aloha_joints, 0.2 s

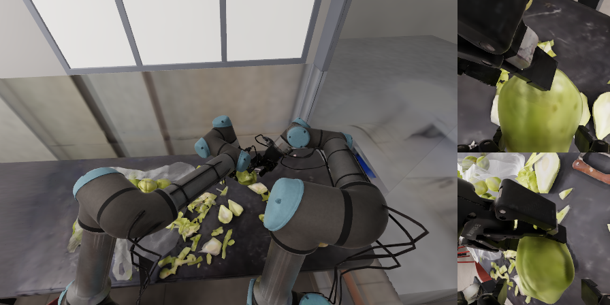R joints 70 -74 90 -77 -58 132, 535 -207 228, -22 64 -74, 25 -70 -67, 87. L joints 48 -56 70 -107 -111 -79, 567 -157 186, -20 -29 -93, -60 79 -12, 81. Camera -44 -50 974, 70 -5 -71, -8 -100 -1
[0.834, -0.975, 1.229, -1.875, -1.937, -1.374, 0.92, 1.224, -1.286, 1.571, -1.337, -1.017, 2.306, 1.00]

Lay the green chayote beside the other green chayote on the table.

[0.834, -0.975, 1.229, -1.875, -1.937, -1.374, 0.47, 1.229, -1.282, 1.564, -1.332, -1.018, 2.310, 1.00]
